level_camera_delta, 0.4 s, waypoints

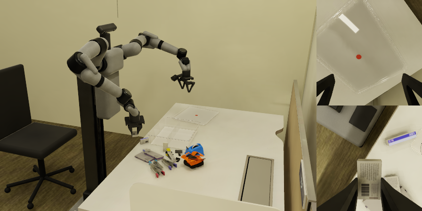R -130 749 1615, -3 97 24, 98 -1 20, 29. L 191 654 2123, 0 100 0, -42 0 91, 89. Camera 850, 0 34 94, 100 0 0

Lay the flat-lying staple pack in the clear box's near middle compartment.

R537476547501517504493 L500500500
